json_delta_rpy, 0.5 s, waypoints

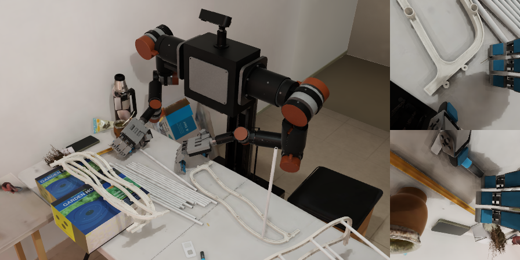R 318 -365 21, 5 -63 -77, -97 16 -20, 36, tips -99 -61 139, -106 -121 140, -70 -123 129, -44 -138 126. L 145 -10 44, -19 16 -97, 92 -32 -23, 90, tips -104 50 143, -126 157 144, -97 173 142, -67 185 140. Camera 1417 1106 1380, -62 -55 -56, -67 75 0

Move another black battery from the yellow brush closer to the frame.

{"right": {"position": {"x": -0.1, "y": 0.0, "z": 0.0}, "rotation": {"roll": 0.1, "pitch": 0.0, "yaw": 0.0}, "thumb": {"thumb_x": -0.2, "thumb_y": -0.1, "thumb_z": -0.1}, "index": {"index_x": 0.1, "index_y": 0.1, "index_z": 0.0}}, "left": {"position": {"x": -8.4, "y": -2.1, "z": 2.2}, "rotation": {"roll": -1.5, "pitch": 1.9, "yaw": 0.0}, "grip": 0.64, "index": {"index_x": 0.2, "index_y": -0.3, "index_z": 0.0}, "middle": {"middle_x": -0.1, "middle_y": 0.2, "middle_z": 0.0}, "ring": {"ring_x": -0.1, "ring_y": 0.2, "ring_z": 0.0}}}
